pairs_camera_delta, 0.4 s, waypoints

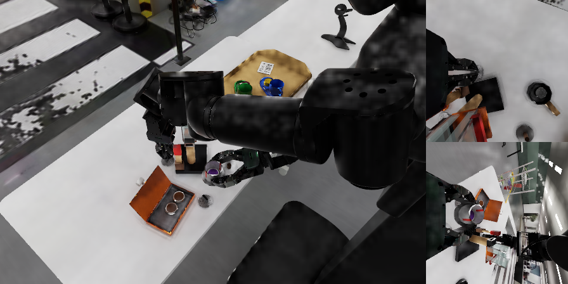R 0 97 954, -92 30 26, -9 -78 62, 56. L -166 46 1079, 1 59 81, 97 20 -15, 6. Camera 918, 0 -62 -79

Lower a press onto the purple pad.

R: position x=+0 y=+0 z=+0 rotation rx=+0.0 ry=+0.0 rz=+0.1 grip=-41 | L: position x=-8 y=-30 z=-129 rotation rx=+0.2 ry=+10.1 rz=+13.0 grip=-6
